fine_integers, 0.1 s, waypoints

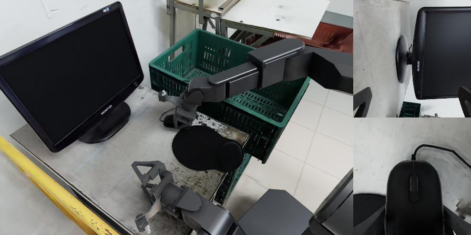R 517 145 44, 25 23 -94, 66 -76 -1, 57. L 386 390 113, 96 24 -17, 16 4 99, 99. Camera 101 502 677, 51 -43 -75, -64 -77 0
51658,14524,4435,-27876,-10383,-4810,5675,38551,39003,11259,11924,15248,12874,9924

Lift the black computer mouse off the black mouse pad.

55463,13280,3608,-27796,-10810,-4940,5240,38563,38997,11238,11891,15263,12851,9962
